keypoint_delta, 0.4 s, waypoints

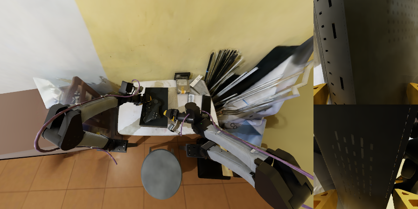R 51 575 178, -82 49 29, -48 -87 9, 51. L -93 589 297, 73 66 18, 68 -73 -8, 74. Camera 874, -3 91 41, 100 3 0

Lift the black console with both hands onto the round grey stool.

R495466501490485510500490504 L507463493501494497513490505
